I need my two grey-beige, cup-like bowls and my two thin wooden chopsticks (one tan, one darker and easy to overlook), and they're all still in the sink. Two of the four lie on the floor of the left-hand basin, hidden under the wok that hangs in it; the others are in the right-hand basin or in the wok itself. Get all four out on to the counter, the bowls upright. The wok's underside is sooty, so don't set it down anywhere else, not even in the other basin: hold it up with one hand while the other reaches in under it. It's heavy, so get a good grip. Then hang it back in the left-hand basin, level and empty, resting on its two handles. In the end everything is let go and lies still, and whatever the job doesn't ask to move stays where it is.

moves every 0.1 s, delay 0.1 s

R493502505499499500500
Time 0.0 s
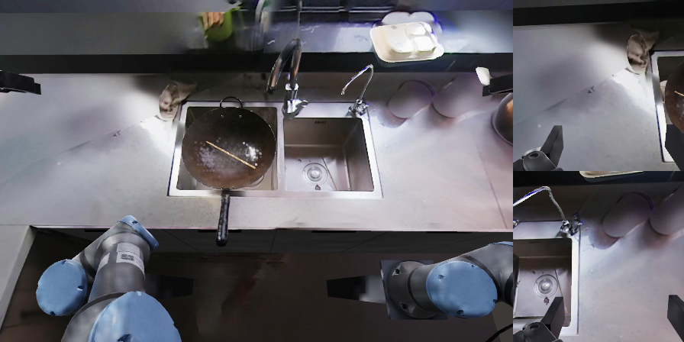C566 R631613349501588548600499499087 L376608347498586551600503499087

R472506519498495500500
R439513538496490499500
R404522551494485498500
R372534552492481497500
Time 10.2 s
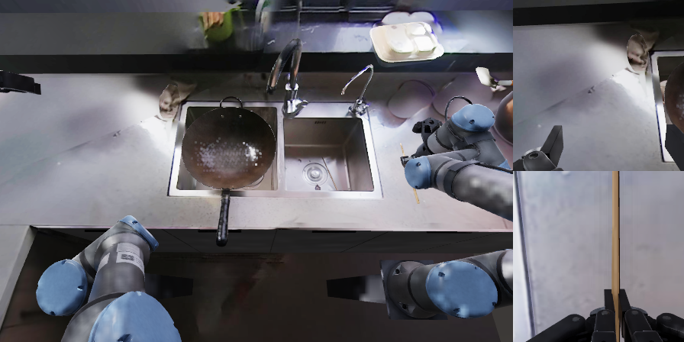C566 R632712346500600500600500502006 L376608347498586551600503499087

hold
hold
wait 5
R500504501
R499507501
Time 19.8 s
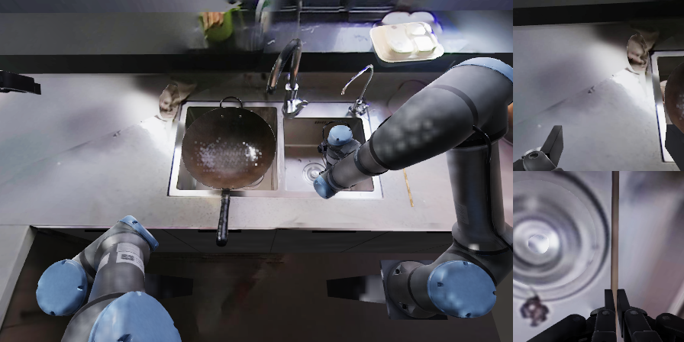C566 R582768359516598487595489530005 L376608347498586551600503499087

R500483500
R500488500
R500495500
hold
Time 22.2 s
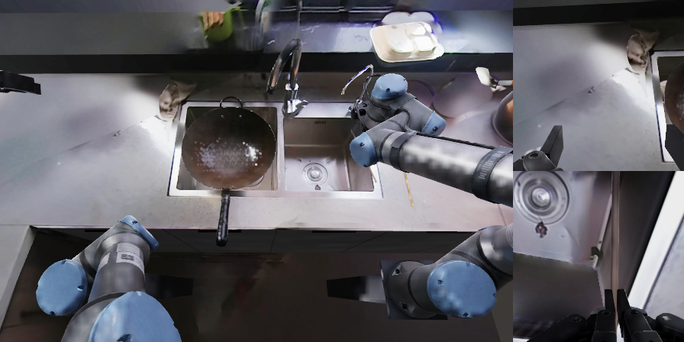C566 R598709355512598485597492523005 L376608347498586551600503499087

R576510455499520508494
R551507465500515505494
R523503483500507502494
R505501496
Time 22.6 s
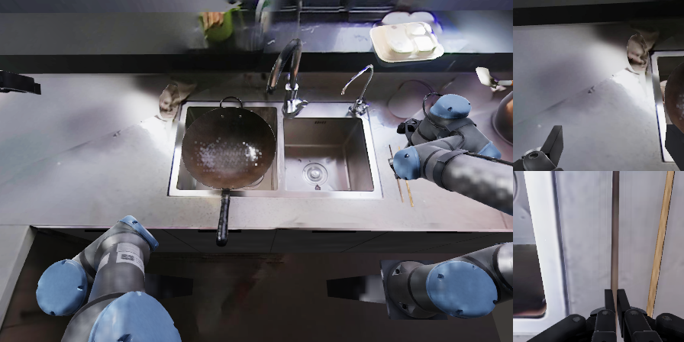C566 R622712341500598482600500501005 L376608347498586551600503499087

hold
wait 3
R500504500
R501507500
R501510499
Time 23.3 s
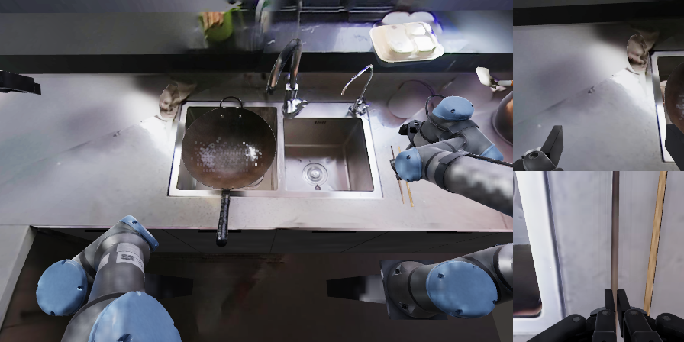C566 R622713340500599483600500501005 L376608347498586551600503499087

R501509499
R501508499
R500505500
R500505500
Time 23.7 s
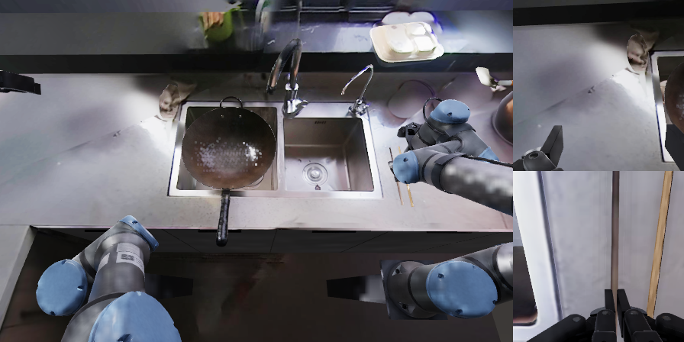C566 R623716340500598483600500500005 L376608347498586551600503499087

R500505500
R501504500
R501502500500500500520
R501500500500499500520
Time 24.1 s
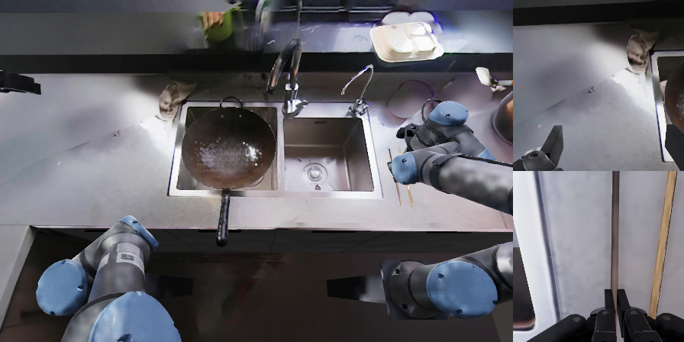C566 R623717340500598483600500500005 L376608347498586551600503499087

R500500500500499500520
R500500500499500500509
hold
hold
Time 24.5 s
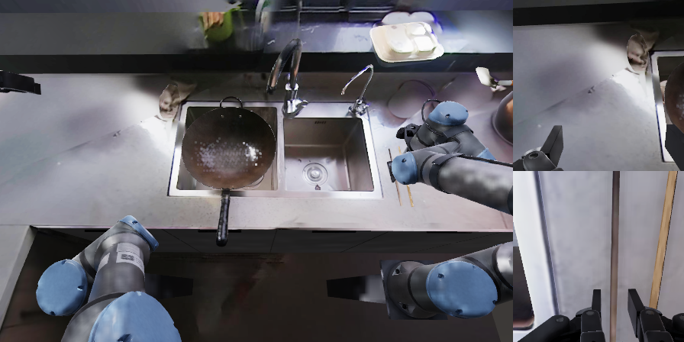C566 R623717340500598482600500501026 L376608347498586551600503499087

hold
hold
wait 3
R500494501500500500519
R500488502500500500519
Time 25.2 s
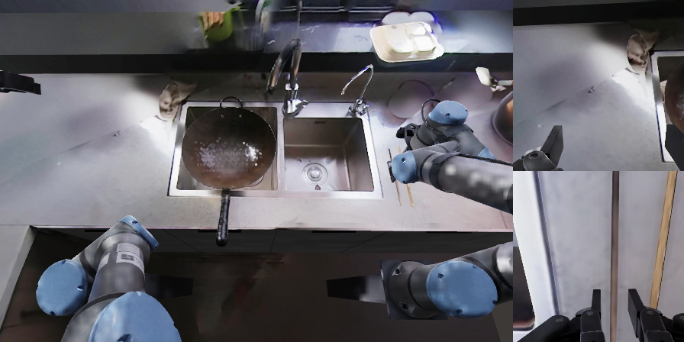C566 R623717340500598482600500501027 L376608347498586551600503499087

R500483503501500500517
R500489502
R500495501
hold
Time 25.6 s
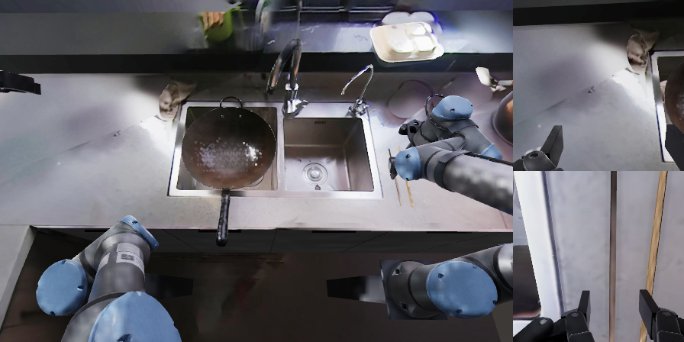C566 R623713341500598483600500501045 L376608347498586551600503499087

hold
L501503502
L505512506499500500500
L512525512498500500500
L520538517497500500500
L529547521497500500500
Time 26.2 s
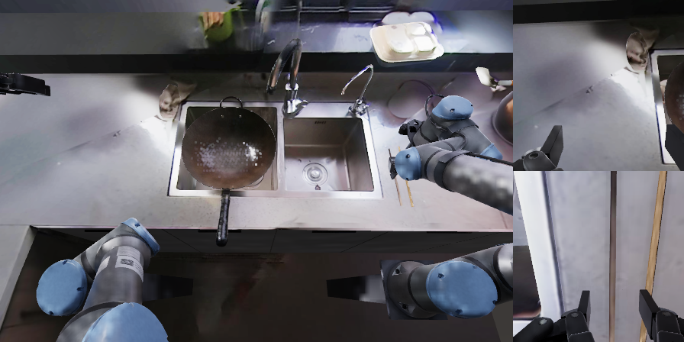C566 R623713341500598483600500501045 L379614349497587550600503499087

L539555522497500501500
L549560520
L556563515499500502500
L561563508500499502500
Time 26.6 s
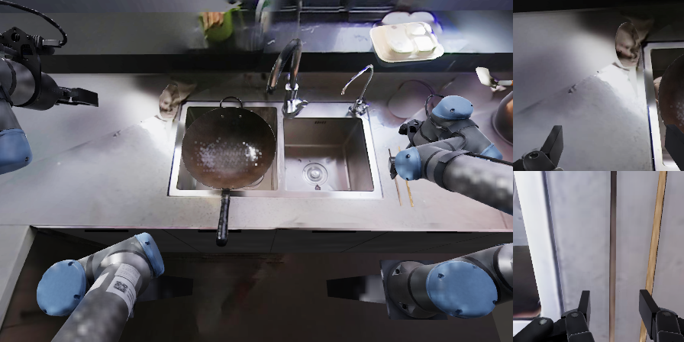C566 R623712341500598483600500501045 L394634356496588547600505499087

L562560500502499502500
L560555492503499501500
L554547487504499501500
L546538484503499500500
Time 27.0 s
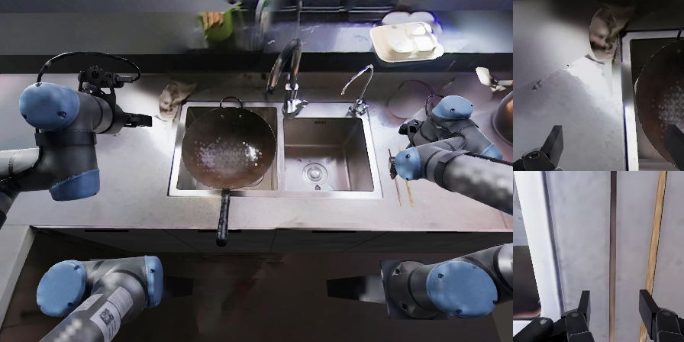C566 R623712341500598483600500501045 L416655356494586550600507501087

L535528485503500500500
L521517489
L509508495
L502502499
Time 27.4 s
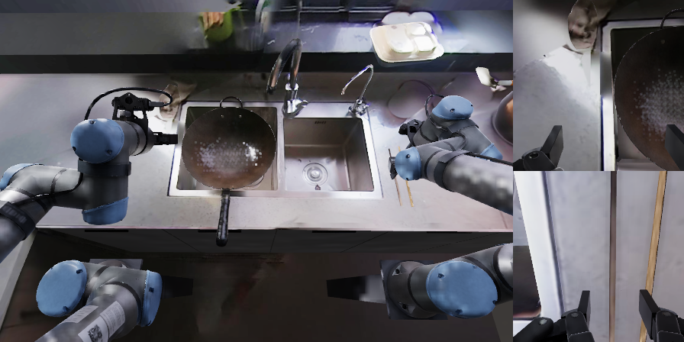C566 R623712341500598483600500501045 L427664351494585553600507501087

hold
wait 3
L504504500
L514513500
L530526497501499500500
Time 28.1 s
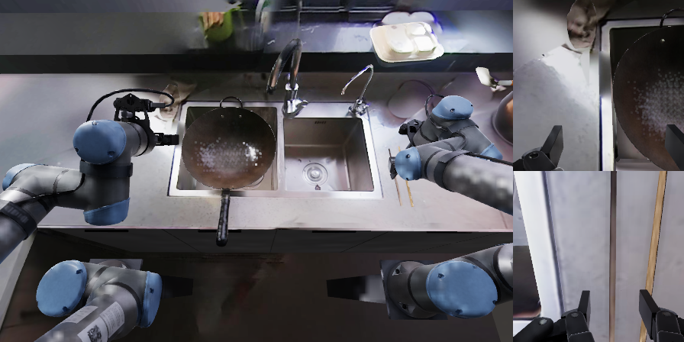C566 R623712341500598483600500501045 L428665351494585553600507501087

L545539492502499501500
L557548483504499501500
L564554473505499501500
L566555461507500500500
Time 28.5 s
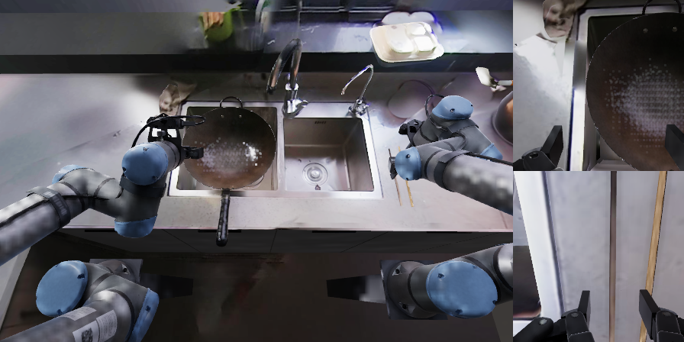C566 R623712341500598483600500501045 L448681345492582556600507503087

L562554451508500499500
L553549444510501497500
L542542443510501496500
L531533447509502496500
